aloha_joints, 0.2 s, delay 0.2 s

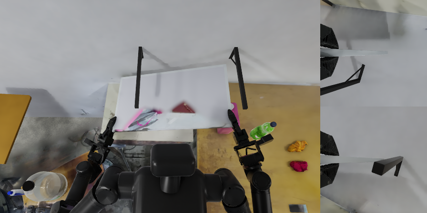R joints 56 -23 -49 -153 -132 16 -16, 362 -312 387, 96 24 -14, -6 -29 -95, 13. L joints 47 42 15 -112 140 22 -24, 380 312 205, 93 -36 4, 7 28 96, 13. Camera -2 25 1338, 38 2 -92, 2 -100 -1
[0.817, 0.731, 0.268, -1.960, 2.446, 0.383, -0.410, 0.14, 0.983, -0.408, -0.860, -2.665, -2.297, 0.285, -0.274, 0.14]

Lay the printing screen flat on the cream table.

[0.794, 0.763, 0.278, -1.878, 2.455, 0.431, -0.444, 0.00, 0.946, -0.373, -0.734, -2.672, -2.201, 0.265, -0.273, 0.00]
